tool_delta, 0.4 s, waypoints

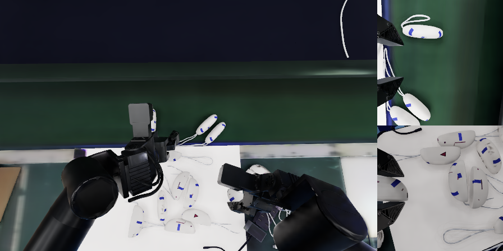R 153 664 -86, -24 95 -18, 29 25 92, 40. L -61 655 104, 15 89 42, 99 -16 0, 52. Camera 752, 2 98 20, 100 -2 0

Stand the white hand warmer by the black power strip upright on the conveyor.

R556563483528535559490 L478553477482499496501
